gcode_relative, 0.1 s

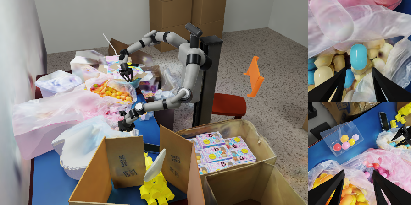R 390 -220 249, -10 68 -73, 67 59 46, 47. L 545 145 82, 18 -32 -93, -98 -7 -17, 46. Camera 856 1552 1296, -29 -77 -56, -94 35 0

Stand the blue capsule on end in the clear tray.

T1 G91 G1 X0.0 Y0.0 Z0.0 A0.0 B0.0 C0.0 S47.6
T2 G91 G1 X0.8 Y-1.5 Z-3.3 A0.0 B0.0 C0.0 S45.9
